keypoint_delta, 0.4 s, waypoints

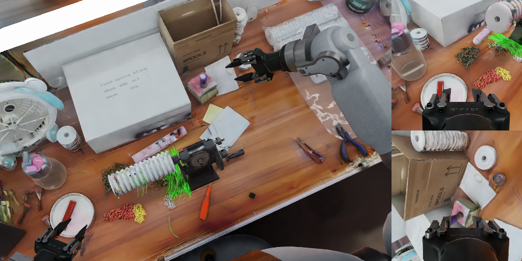R 104 898 504, -68 71 18, 59 68 -44, 44. L -302 954 97, 23 72 66, 94 1 -33, 44. Camera 1018, 0 94 35, 100 0 0

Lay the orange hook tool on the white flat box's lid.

R519505484496496496522502549 L587503508518498488514499503
